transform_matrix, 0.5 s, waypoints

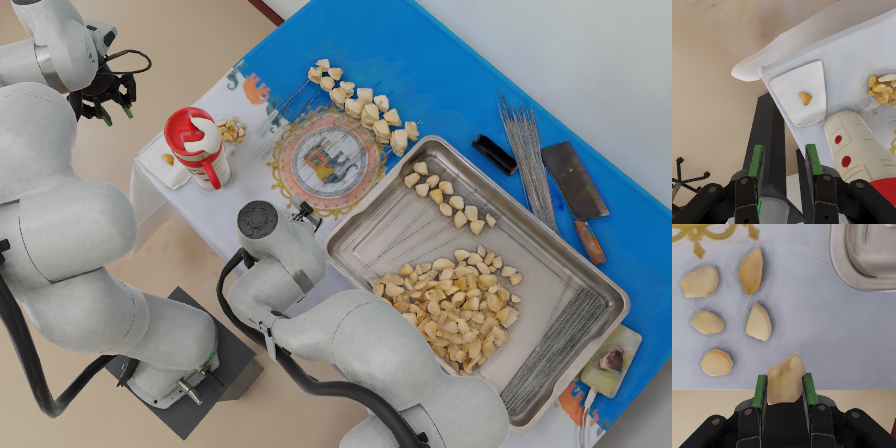R 261 253 75, 2 1 -100, -4 -100 -1, 34. L 268 690 197, -8 -16 -98, 89 -46 0, 41. Camera 133 -17 1363, 20 17 -97, 64 -77 0
right matrix: 0.999 -0.042 0.015 0.261 -0.042 -0.999 0.013 0.253 0.015 -0.014 -1.000 0.075; gripper: 0.034
left matrix: 0.456 0.886 -0.082 0.268 0.872 -0.463 -0.156 0.690 -0.177 -0.001 -0.984 0.197; gripper: 0.041

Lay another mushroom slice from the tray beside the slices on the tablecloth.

right matrix: 0.999 -0.041 -0.001 0.256 -0.041 -0.999 0.002 0.288 -0.001 -0.002 -1.000 0.036; gripper: 0.035
left matrix: 0.455 0.886 -0.087 0.268 0.872 -0.463 -0.160 0.690 -0.182 -0.003 -0.983 0.196
